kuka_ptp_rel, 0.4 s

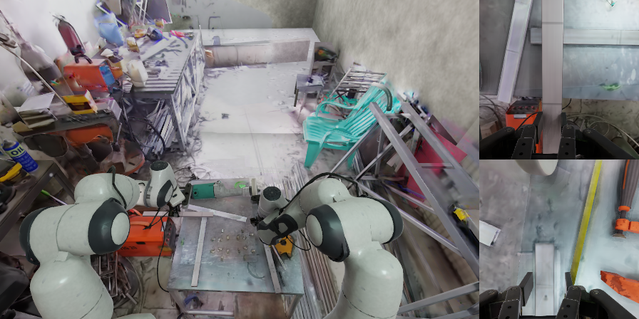R joints -2 25 17 -133 -30 164 30, 526 -130 27, 17 2 -99, 20 -98 1, 44. L joints 14 18 -15 -127 9 144 82, 553 299 90, 0 0 -100, -100 0 0, 26. Camera -75 -44 1107, 70 3 -71, 2 -100 -2

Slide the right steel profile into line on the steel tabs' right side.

R: PTP_REL {A1 0.17, A2 0.08, A3 -0.14, A4 0.03, A5 0.02, A6 0.09, A7 0.08}
R: GRIP(43.9)
L: GRIP(0.2)
